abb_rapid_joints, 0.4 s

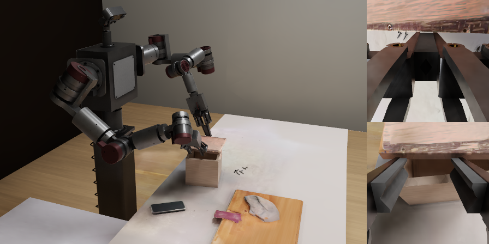R joints 144 -77 -82 -59 54 107 -72, 429 -114 169, -4 70 -71, 100 5 -1, 44. L joints -7 84 9 -95 -70 78 -21, 426 81 181, 40 -11 -91, -92 -5 -40, 0. Camera 933 -1681 912, -32 88 -34, 94 34 0
T_ROB_R: MoveAbsJ [143.8,-77.0,-82.2,-59.5,53.8,107.0,-72.0], vmax, fine, tool0;
T_ROB_R: g_MoveTo 44.4;
T_ROB_L: MoveAbsJ [-6.6,83.5,8.7,-95.0,-69.8,78.1,-21.1], vmax, fine, tool0;
T_ROB_L: g_MoveTo 0.0;

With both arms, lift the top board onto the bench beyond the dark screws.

T_ROB_R: MoveAbsJ [141.2,-80.0,-82.1,-64.8,52.0,104.0,-66.0], vmax, fine, tool0;
T_ROB_R: g_MoveTo 44.2;
T_ROB_L: MoveAbsJ [-5.6,76.9,8.3,-98.5,-68.3,74.9,-14.6], vmax, fine, tool0;
